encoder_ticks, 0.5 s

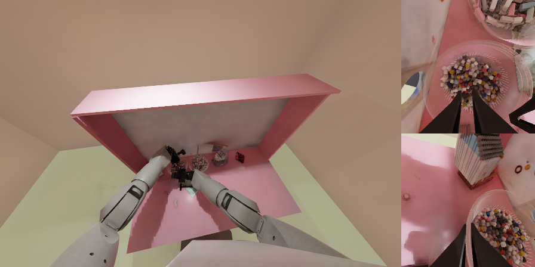R joints -28 9 60 25 15 18 20, 512 273 64, 22 79 -57, 94 -2 33, 7. L joints 29 25 -39 -49 -20 27 53, 627 265 91, 10 -19 -98, -88 -47 0, 17. Torso joints -30. Base. Camera 159 59 1003, 66 0 -75, 0 -100 0
1725,2152,2727,2333,2221,2254,2277,7,2374,2331,1606,1495,1824,2352,2656,17,-30,0,0,2048

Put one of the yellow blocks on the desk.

1725,2150,2729,2337,2223,2243,2280,2,2396,2294,1605,1567,1821,2334,2632,17,-30,0,0,2048
